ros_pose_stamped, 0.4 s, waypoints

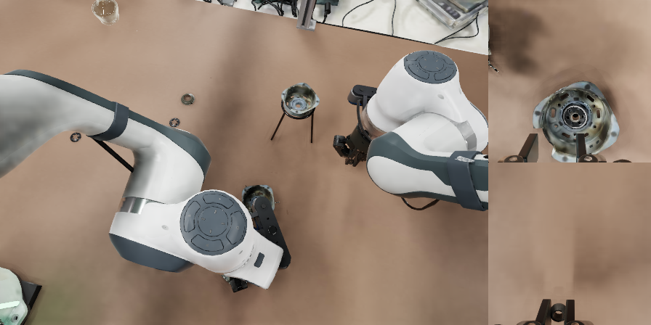R 510 -181 54, 2 -1 -100, 1 -100 1, 14. L 211 43 78, 1 -2 -100, -84 -55 1, 34. Camera 147 1 757, 38 9 -92, 25 -97 0
right_pose: {position: {x: 0.5102, y: -0.1813, z: 0.0540}, orientation: {x: 1.000, y: 0.007, z: 0.009, w: 0.003}}
right_gripper: {position: 0.0139}
left_pose: {position: {x: 0.2111, y: 0.0433, z: 0.0778}, orientation: {x: 0.880, y: -0.474, z: 0.008, w: 0.008}}
left_gripper: {position: 0.0339}

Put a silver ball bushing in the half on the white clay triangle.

right_pose: {position: {x: 0.3892, y: -0.0549, z: 0.1105}, orientation: {x: 1.000, y: 0.004, z: -0.002, w: 0.001}}
right_gripper: {position: 0.0003}
left_pose: {position: {x: 0.2751, y: 0.2114, z: 0.0888}, orientation: {x: 0.943, y: -0.332, z: 0.001, w: 0.001}}
left_gripper: {position: 0.0387}
